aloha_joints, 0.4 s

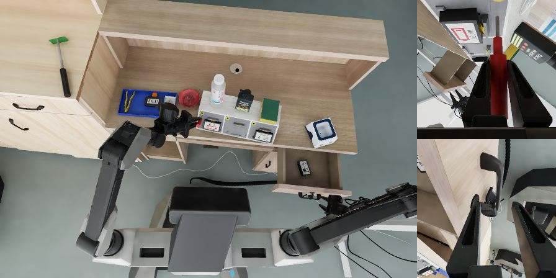R joints -67 145 -31 -27 33 24, 138 -519 -36, 40 17 -90, -92 9 -39, 31. L joints -26 140 -73 -35 -27 -93, 449 17 116, 41 -75 -51, 61 -19 77, 16. Camera 54 -10 1018, 33 -1 -94, 0 -100 1
[-0.454, 2.449, -1.280, -0.615, -0.477, -1.618, 0.15, -1.177, 2.526, -0.533, -0.478, 0.575, 0.425, 0.29]

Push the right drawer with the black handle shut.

[-0.454, 2.449, -1.280, -0.615, -0.477, -1.618, 0.00, -1.185, 2.583, -0.544, -0.518, 0.577, 0.417, 0.29]
